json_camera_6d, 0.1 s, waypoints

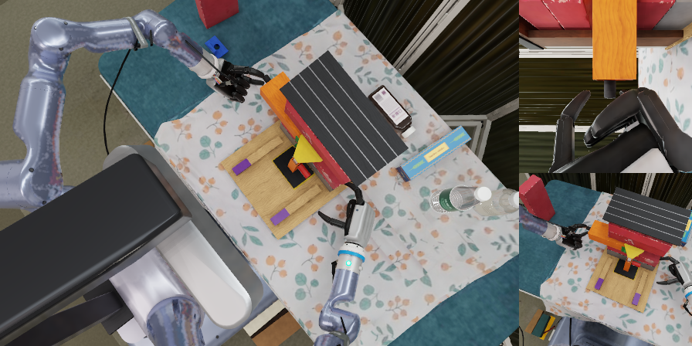R 201 67 1031, -70 -63 32, 67 -74 -1, 94, tips -35 39 129, -36 148 138, -33 84 80, -50 84 71, -68 90 65. L 6 -247 1022, 95 -30 3, 1 15 99, 39, tips 47 61 130, 50 121 137, 39 83 80, 54 85 69, 70 91 59. Camera 1108, 0 -16 -99
{"right": {"position": [0.201, 0.067, 1.031], "rotation": [-0.244, -0.209, -0.947, 0.668, -0.744, -0.008], "gripper": 0.094, "thumb": [-0.035, 0.039, 0.129], "index": [-0.036, 0.148, 0.138], "middle": [-0.033, 0.084, 0.080], "ring": [-0.050, 0.084, 0.071], "little": [-0.068, 0.090, 0.065]}, "left": {"position": [0.006, -0.247, 1.022], "rotation": [0.304, 0.942, -0.146, 0.012, 0.149, 0.989], "gripper": 0.039, "thumb": [0.047, 0.061, 0.130], "index": [0.050, 0.121, 0.137], "middle": [0.039, 0.083, 0.080], "ring": [0.054, 0.085, 0.069], "little": [0.070, 0.091, 0.059]}}

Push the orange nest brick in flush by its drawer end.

{"right": {"position": [0.201, 0.067, 1.032], "rotation": [-0.244, -0.210, -0.947, 0.669, -0.743, -0.007], "gripper": 0.099, "thumb": [-0.035, 0.040, 0.129], "index": [-0.036, 0.147, 0.138], "middle": [-0.033, 0.084, 0.080], "ring": [-0.050, 0.084, 0.071], "little": [-0.068, 0.090, 0.065]}, "left": {"position": [0.017, -0.249, 1.027], "rotation": [0.308, 0.937, -0.166, 0.023, 0.167, 0.986], "gripper": 0.038, "thumb": [0.047, 0.061, 0.130], "index": [0.050, 0.121, 0.137], "middle": [0.039, 0.083, 0.080], "ring": [0.054, 0.085, 0.069], "little": [0.070, 0.091, 0.059]}}
